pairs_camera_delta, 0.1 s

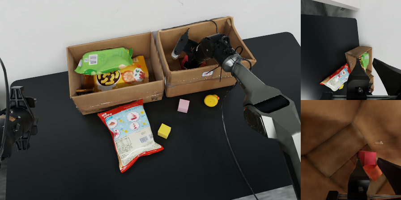R 155 -152 917, -16 6 99, 45 -88 13, 50. L -299 25 590, -13 -24 96, 2 -97 -24, 39. Camera 800, 0 -45 -89

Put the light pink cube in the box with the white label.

R: position x=-2 y=+1 z=+0 rotation rx=-0.2 ry=+0.1 rz=-0.4 grip=+1 | L: position x=+0 y=+0 z=+0 rotation rx=-0.1 ry=-0.1 rz=+0.1 grip=+1
